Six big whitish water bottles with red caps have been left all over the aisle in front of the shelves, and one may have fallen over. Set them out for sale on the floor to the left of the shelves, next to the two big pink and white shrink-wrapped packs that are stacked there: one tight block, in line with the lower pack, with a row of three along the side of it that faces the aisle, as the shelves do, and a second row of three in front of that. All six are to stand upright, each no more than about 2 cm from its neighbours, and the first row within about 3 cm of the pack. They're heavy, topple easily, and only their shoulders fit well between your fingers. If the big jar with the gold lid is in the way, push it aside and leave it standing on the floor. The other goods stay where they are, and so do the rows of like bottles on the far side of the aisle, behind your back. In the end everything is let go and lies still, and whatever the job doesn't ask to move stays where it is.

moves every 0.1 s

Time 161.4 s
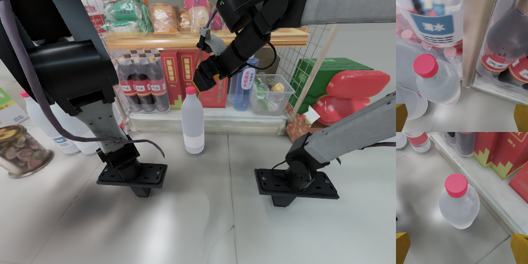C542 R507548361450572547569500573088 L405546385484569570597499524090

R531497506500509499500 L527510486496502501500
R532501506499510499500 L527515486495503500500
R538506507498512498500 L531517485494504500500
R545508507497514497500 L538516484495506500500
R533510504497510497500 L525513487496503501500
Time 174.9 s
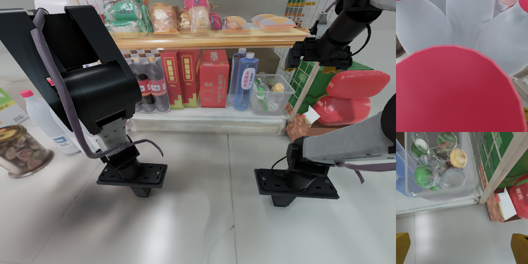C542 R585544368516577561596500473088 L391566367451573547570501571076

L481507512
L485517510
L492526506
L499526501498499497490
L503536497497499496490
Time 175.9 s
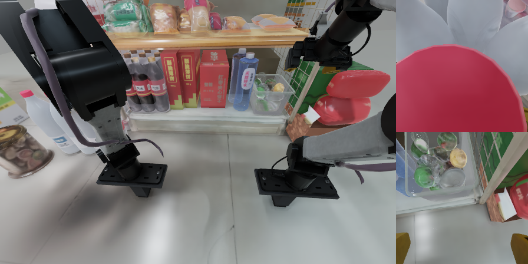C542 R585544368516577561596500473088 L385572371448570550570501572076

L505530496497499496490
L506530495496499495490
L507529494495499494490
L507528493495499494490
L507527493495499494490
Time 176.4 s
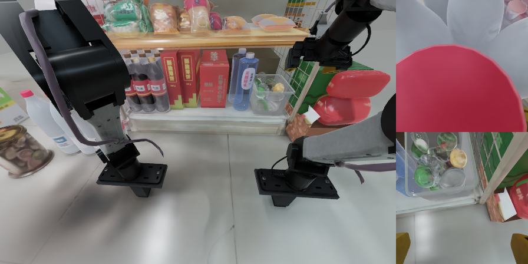C542 R585544368516577561596500473088 L384573372447569550570501572076

L507527493495499494515
L507527494496499494515
L507524494496499495512
L515541486490499488500
L514545486489499488500
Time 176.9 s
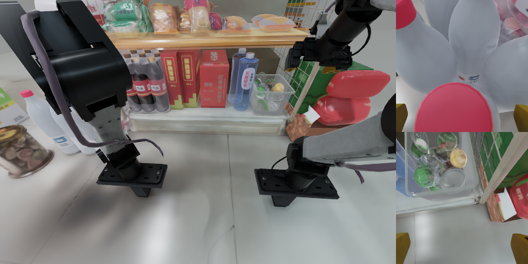C542 R585544368516577561596500473088 L383571373445565552569501572089

L511538488491499490500
L508520491494499493500
L504500495497500497500
L501493499
L498489502
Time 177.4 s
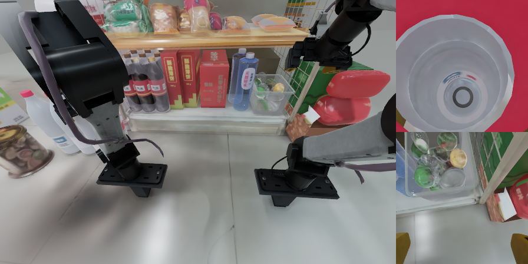C542 R585544368516577561596500473088 L387579369451574546569500572089

L496487504502500503500
L496487504502500503500
L496487504502500503500
L496489503502500503500
L497492502
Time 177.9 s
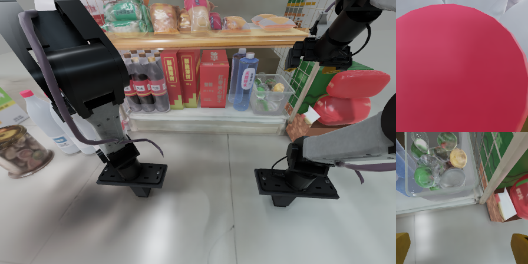C542 R585544368516577561596500473088 L386577370450573547569500572089

L499496501
L499498501
hold
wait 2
L502492498
L504485496
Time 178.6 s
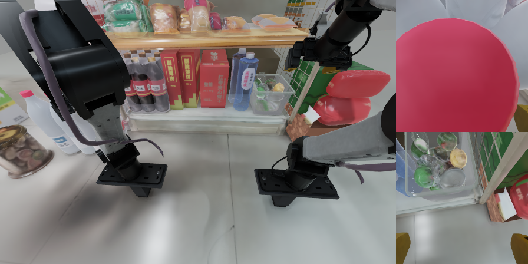C542 R585544368516577561596500473088 L386575370450573547569500572089

L506473494
L507466493
L508461492
L509460491
L510460491
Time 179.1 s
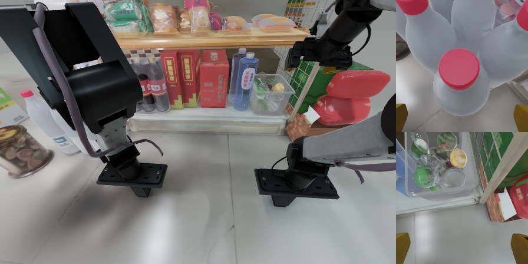C542 R585544368516577561596500473088 L390560366450572547569500572089

L511459490
L514461487
L517464484
L516473485
L513480488
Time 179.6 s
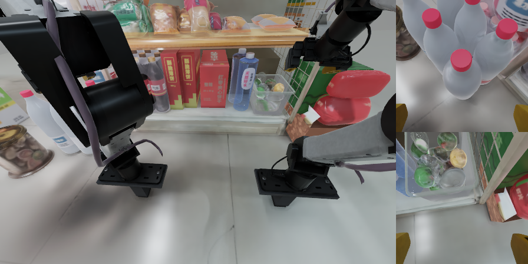C542 R585544368516577561596500473088 L397544360449571548569500572089

L507492493
L502499497
L500504499
L500504499
L500504500
L500504500
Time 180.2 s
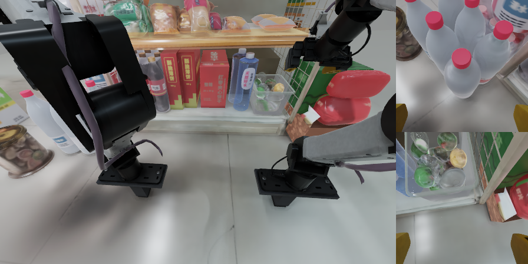C542 R585544368516577561596500473088 L398541358449571549569500572089

L500503500
L500502500
hold
hold
hold
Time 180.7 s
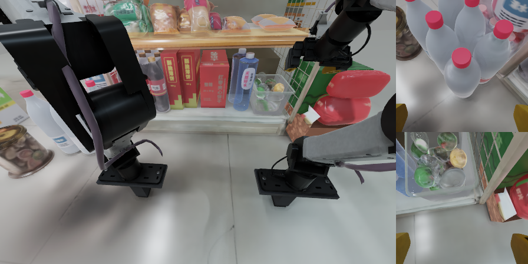C542 R585544368516577561596500473088 L398541358449571549569500572089

hold
hold
hold
hold
hold
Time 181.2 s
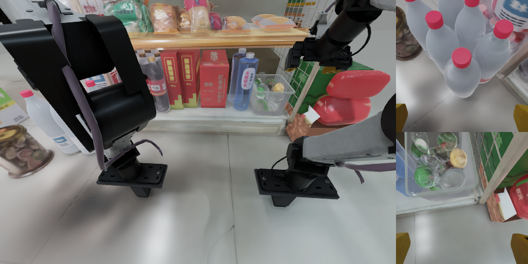C542 R585544368516577561596500473088 L398541358449571549569500572089

hold
hold
hold
hold
hold
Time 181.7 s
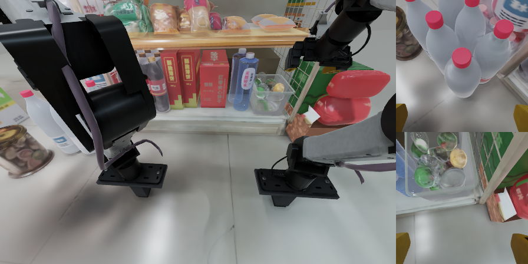C542 R585544368516577561596500473088 L398542358449571549569500572089

done
